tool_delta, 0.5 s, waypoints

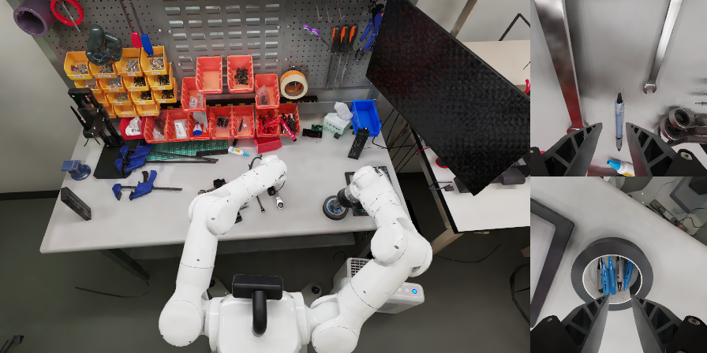R 303 1140 586, -14 97 22, -84 0 -55, 23. L -22 1168 718, -18 90 40, -91 1 -42, 24. Camera 1216, 0 85 53, 100 0 0

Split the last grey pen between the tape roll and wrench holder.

R500500500500500501501 L512504532499500502497
